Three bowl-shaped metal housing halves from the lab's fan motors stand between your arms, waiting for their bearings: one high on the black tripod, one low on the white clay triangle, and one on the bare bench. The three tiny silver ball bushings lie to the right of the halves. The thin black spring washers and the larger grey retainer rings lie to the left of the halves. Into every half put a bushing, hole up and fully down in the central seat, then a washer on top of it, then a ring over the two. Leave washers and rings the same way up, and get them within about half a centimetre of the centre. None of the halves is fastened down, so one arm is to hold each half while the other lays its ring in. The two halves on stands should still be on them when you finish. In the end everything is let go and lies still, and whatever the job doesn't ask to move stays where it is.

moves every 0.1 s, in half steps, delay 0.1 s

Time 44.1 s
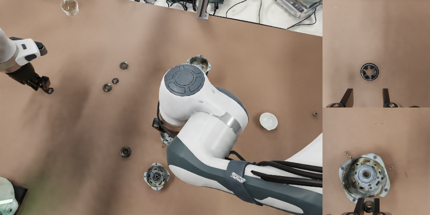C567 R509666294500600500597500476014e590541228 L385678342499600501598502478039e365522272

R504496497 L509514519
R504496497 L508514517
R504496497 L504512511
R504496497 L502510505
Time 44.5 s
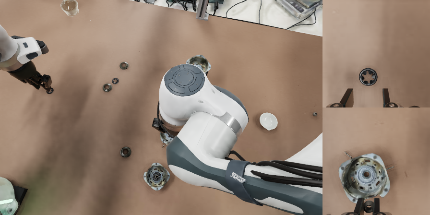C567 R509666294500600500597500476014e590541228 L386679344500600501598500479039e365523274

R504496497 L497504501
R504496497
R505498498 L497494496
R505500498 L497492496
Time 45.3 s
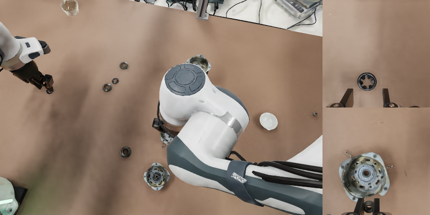C567 R509666294500600500597500477014e590540228 L386681345500600499597499478039e364524276

L497492496
L497492496
L499492497
L499494497
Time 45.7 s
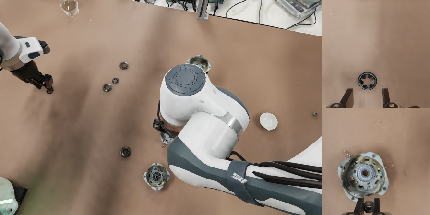C567 R510666294500600500597500477014e590540228 L385680345500600499597500478039e365524276

L500496496
L501500494
L501502494
L503502495
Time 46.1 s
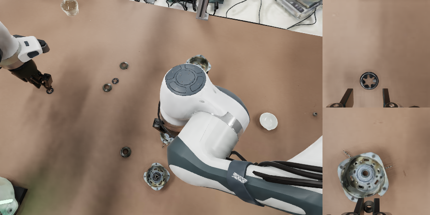C567 R510666294500600500597500477014e590540228 L385679345500600500597500478039e365524275

L503502495
hold
hold
hold
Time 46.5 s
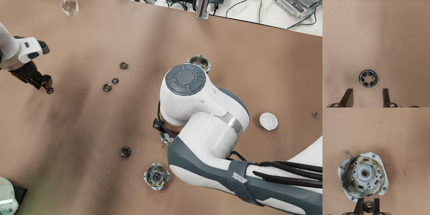C567 R510666294500600500597500477014e590540228 L385680344499600499597500477039e365524275

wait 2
L502508505
L502516510
L502530510
L501544512501498498500
L502554510
L505562509
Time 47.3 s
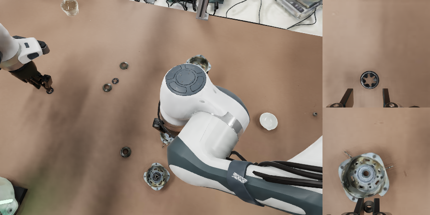C567 R510666294500600500597500477014e590540228 L385680345499600501597501477039e364524276

R498508510 L506560507
R497516521 L507554508
R494534531 L507544512
R491552538 L507534514
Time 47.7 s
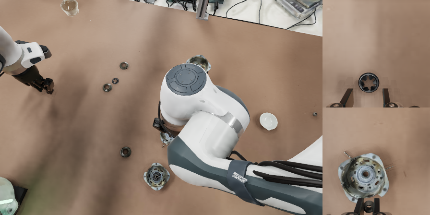C567 R510667295500600500597500476014e590542229 L385685344500600500597500477039e364526280

R487566538 L506528516
R482572534 L505526518
R482566529 L505526518
R484556525 L505526518
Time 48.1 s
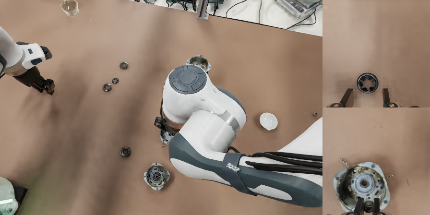C567 R510674297499600498597501476014e589545232 L385685344500600501597501477039e364527281

R484546524 L505526513
R486536520 L506526507
R488532521 L504520500
R489526519 L503510499
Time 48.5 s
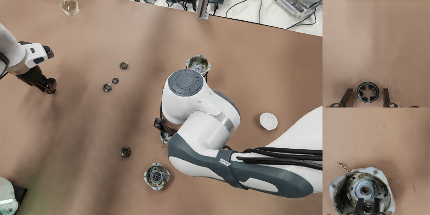C567 R509679298498600498597501476014e587548234 L385689346500600500598500478039e363528284

R491526520 L501502498
R500500500500500500490 L500500500
R500500500
hold
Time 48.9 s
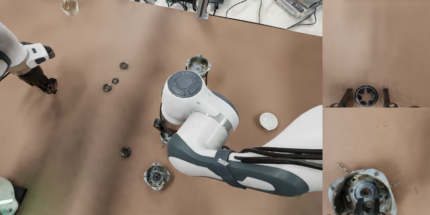C567 R509680298498600498597501476014e587548235 L386689347500600500598500479039e363529286

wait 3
R497504505501500498490
R495508511504498497490
R493512514
R492512516504498495490
R492518516504498495490
R492524516
R491526515
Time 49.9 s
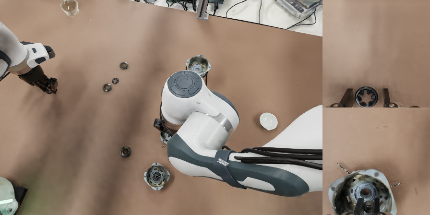C567 R509680298499600498597501476014e587549235 L386689347500600500598500479039e363529286

R491524515 L499502497
R490522517
R490518517
R490518517 L499502497
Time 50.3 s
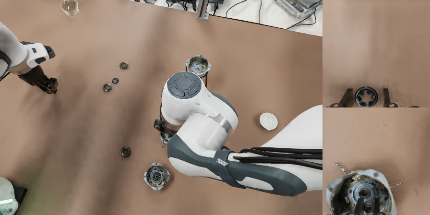C567 R510681298499600498597501476014e586549235 L386689347500600500598500478039e363529286

R490516517 L499502497
R491516515 L499504497
R493514510 L499504497
R496508505 L499504497
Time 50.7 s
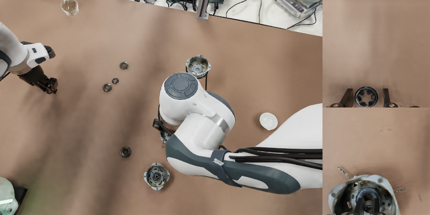C567 R508683300500600500598500478014e585551236 L386689347500600500598500478039e363529286

R499502502 L499506497
L499506497
R504496500 L499506497
R505496498 L499506497
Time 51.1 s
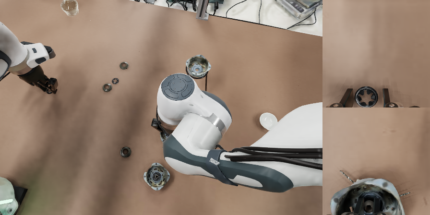C567 R508684300500600500597500477014e584552236 L386689347500600500598500478039e363529286

R506496496 L499506497
R504496495 L499506497
R504496495 L499506497
R504496495 L499506497
R504496495 L499506497
R504496495 L499506497
R504496495 L499506497
R504496495 L499506497
R504498495 L499506497
R504498495 L499506497
R504500495 L499506497
L499506497
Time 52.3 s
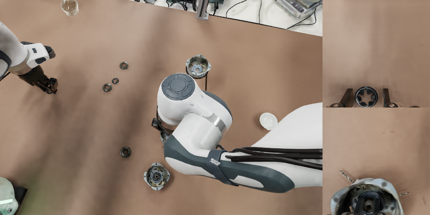C567 R508683300500600500597500477014e585552236 L386689347500600500598500478039e363529286

L499506497
L499506497
L499506497
L499506497
R499500502500500500514 L499502497500498500461
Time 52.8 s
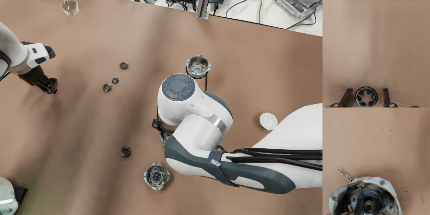C567 R508683300501600500597500477014e585551236 L386689347500600500598500478039e363529286

R499500502500500500507 L499500497500498500461
R499500502500500500507 L499500497500498500462
R500500500 L500500500
hold
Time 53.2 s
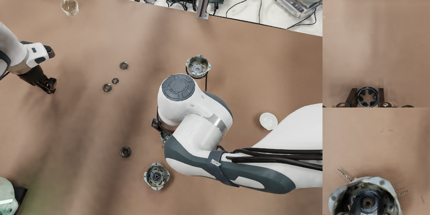C567 R508683300501600500597499477021e585551236 L385689347500600501598500478028e363529285

hold
L500500500500500500514
L500480500500500500472
L500460500500500500472
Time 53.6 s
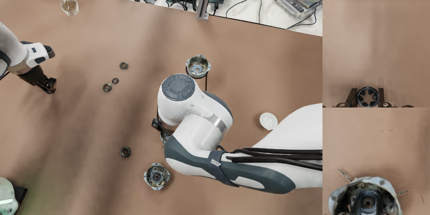C567 R508683300501600500597499477021e585551236 L385689347500600500598500478034e364528285

R502486496 L527432490500506500467
R505474494 L548404483503510499472
R505450494 L591392466504520500472
R503432493 L621392449506526501472
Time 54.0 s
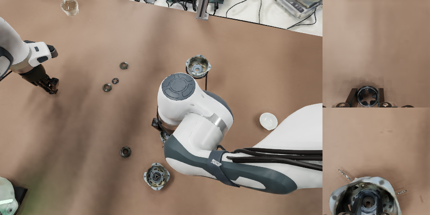C567 R509680300501600501597499477021e586549234 L395682344501600498596498472028e367526279

R533422496 L642410428505534503490
R561418498 L654428418505538503490
R614438503 L655442416505542503490
R653460503494498504500 L655450420504542500490
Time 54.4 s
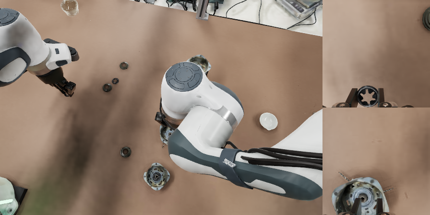C567 R516670303503600503597498475021e591543231 L417675334500600499589499454028e372523271

R677484504493496506500 L656452427504542500490
R683500506495496506500 L659452433503544499490
R677508508498496510513 L664452438503544499490
R672510510499496511513 L669456440503546499490
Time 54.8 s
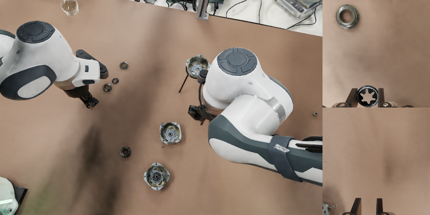C567 R545668306504600500597496474021e601536227 L441671321500600499575499434028e378523268

R670510514500494509513 L674462440503546499490
R670508518500494509500 L678470440501546498490
R670506520503496508500 L683480440498542499490
R668506524503496508500 L686484439496540498490
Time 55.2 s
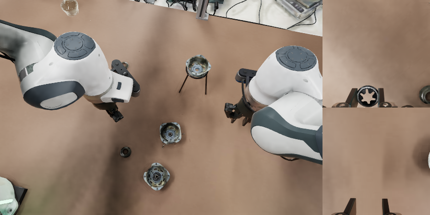C567 R574671308504600498597496475034e611532225 L465666310499600502556502417028e384525270

R667506525503496508500 L677494444496534498490
R666506527503496508500 L668500448496528498490
R667506530505496509500 L641508458496522498490
R668508533505496509500 L621512468496516498490
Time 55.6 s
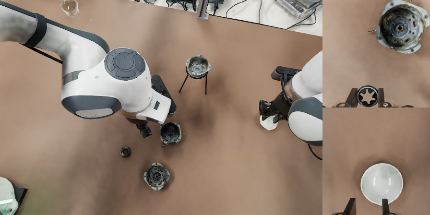C567 R602672311503600498597496475034e619531223 L488666300499600501540501409028e393532278

R667512534505496509500 L591512485498510499490
R666516536506496507500 L569508495
R651524540506496507500 L547498504
R638532545504496506500 L532488508
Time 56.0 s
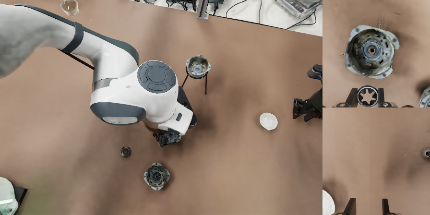C567 R633673313503600498597496474034e627532224 L498671296498600498536499407028e400538283

R610538547503494508500 L522482510
R592542550503494508500 L517478510
R562540547505494509500 L515478509
R542536542506496507500 L513480506
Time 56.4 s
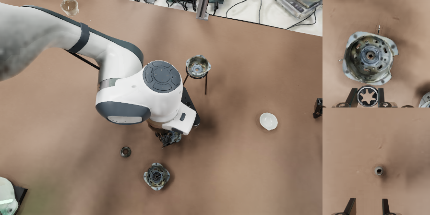C567 R648677315502600497597497475034e633534227 L500670297499600499536499407028e401539284

R520526538506496507500 L508484502
R504518533506496505500 L501490498
R498512532506494505500 L497494496
R497510530505494504500 L495496497
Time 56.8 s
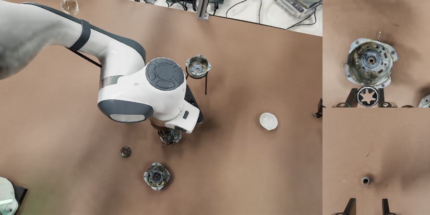C567 R650679316502600498597497474034e634536229 L501669297500600499536500407028e401539284

R497510530505494504500 L494496499
R496510527505496504500 L495498502
R497510525505496504500 L495498502
R499510517 L495498502
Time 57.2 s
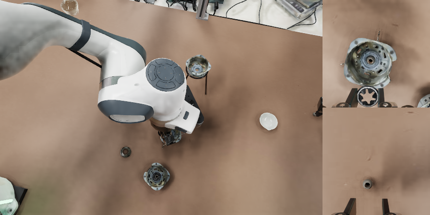C567 R650679318500600499597499476034e635537230 L501669297499600499536500407028e401539284

R498506510 L495498502
R498502504 L495498502
L495498502
R499496497 L495498502
